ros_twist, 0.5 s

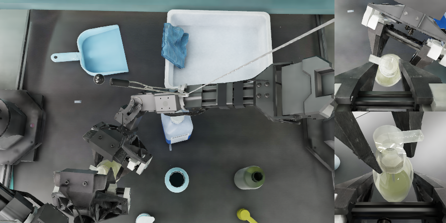R -114 157 66, -69 43 -59, 53 84 -1, 50. L -119 157 123, 72 -4 -69, -5 -100 0, 30. Camera -160 5 803, 26 1 -97, 2 -100 -1

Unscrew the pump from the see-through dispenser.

right_twist: {linear: {x: 0.002, y: -0.002, z: 0.000}, angular: {x: 0.00, y: 0.00, z: 0.00}}
right_gripper: {position: 0.036}
left_twist: {linear: {x: 0.000, y: 0.001, z: 0.017}, angular: {x: 0.00, y: 0.01, z: 0.55}}
left_gripper: {position: 0.014}
